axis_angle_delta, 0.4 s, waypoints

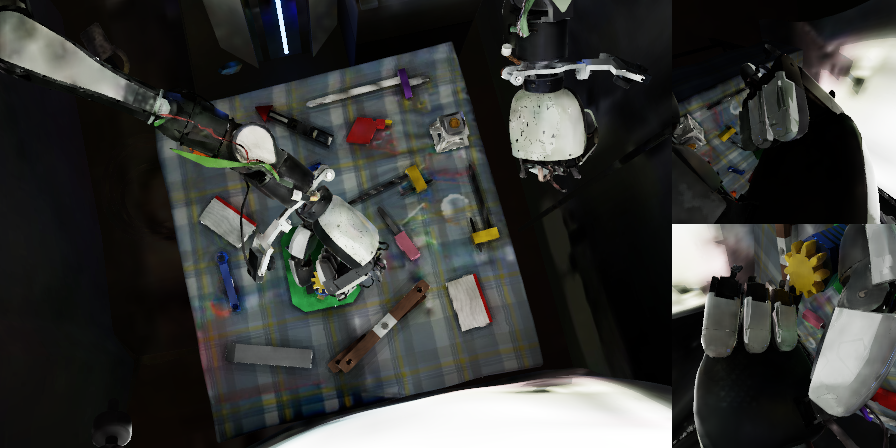R 543 -41 62, 20 -12 -97, -56 -83 -1, 35, tips 39 104 72, 40 44 79, 22 77 8, 37 76 -6, 51 75 -20. L 426 318 133, -8 2 -100, 98 -19 -8, 61, tips 44 -113 70, 41 -26 73, 27 -70 9, 41 -69 -5, 55 -66 -17. Camera 666 -52 1104, -19 5 -98, 23 97 0

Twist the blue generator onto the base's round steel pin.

right position: 0.0 0.0 -0.8; rotation: -0.59 0.73 -0.35 0.4; gripper: 2.0; thumb: 0.0 0.1 0.0; index: 0.0 0.0 0.0
left position: -0.1 0.0 -0.1; rotation: -0.78 -0.42 0.46 0.8; gripper: 6.0; thumb: 0.0 -0.1 0.0; index: 0.0 0.1 0.0
